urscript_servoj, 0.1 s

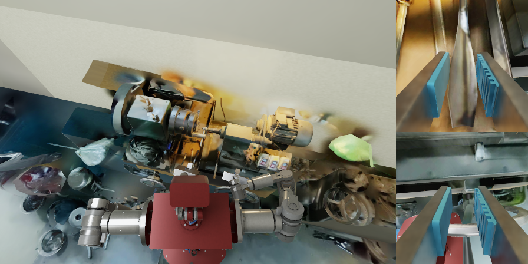R joints 148 -68 -17 115 32 -96 -59, 309 -270 80, 35 -21 -91, -34 -94 9, 20. L joints -87 -108 151 -71 40 58 -54, 396 14 18, 57 -23 -79, -33 -94 3, 24. Camera -92 -20 1406, 48 -1 -88, -1 -100 0
servoj([2.5848, -1.1915, -0.2940, 2.0137, 0.5644, -1.6822, -1.0243]) # right
rq_move(187) # right
servoj([-1.5122, -1.8776, 2.6319, -1.2374, 0.6919, 1.0101, -0.9382]) # left
rq_move(172) # left

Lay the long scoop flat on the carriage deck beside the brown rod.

rq_move(188) # right
servoj([-1.5100, -1.8707, 2.6445, -1.2921, 0.6755, 1.0508, -0.9054]) # left
rq_move(201) # left
